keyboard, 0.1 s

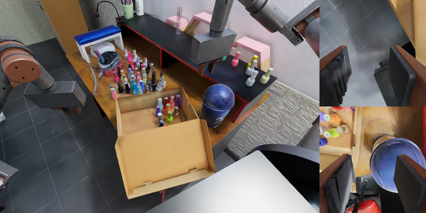R 183 374 502, 1 100 1, 92 -1 39, 37. L -334 455 364, -1 98 17, 100 0 7, 33. Base. Head -25 50. Camera 659, 0 76 64, 100 0 0

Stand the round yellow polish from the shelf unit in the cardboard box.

R> d23 r4 w14 e1 L> x1 B 0 0 -0.1
